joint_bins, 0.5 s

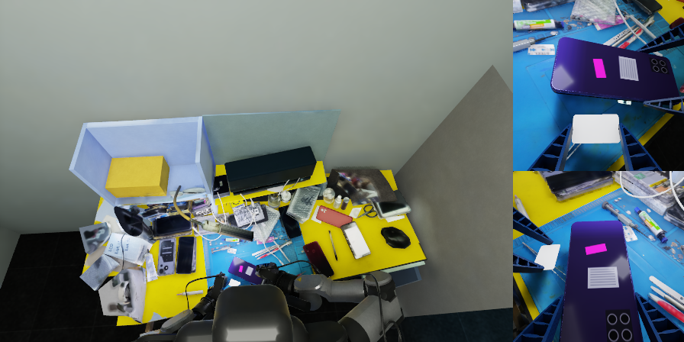R joints -43 -64 91 -117 24 19 -17, 271 -42 73, 35 68 -64, 89 -46 0, 73. L joints 7 47 -55 -127 -17 34 31, 234 55 69, 59 -49 -64, -42 -87 27, 46. Camera 63 -42 1348, 49 -2 -87, -6 -100 -1

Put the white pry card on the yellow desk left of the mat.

124 134 131 128 124 134 126 147 128 132 128 128 131 121 126 82
